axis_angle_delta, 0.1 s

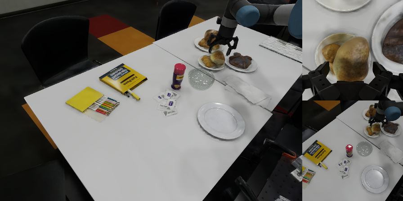R 760 -337 72, 0 0 -100, -70 -72 0, 85. Camera 253 530 608, 54 -46 -71, -59 -81 7

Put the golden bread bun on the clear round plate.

position: -0.1 0.1 -1.9; rotation: 0.55 0.84 0.02 0.2
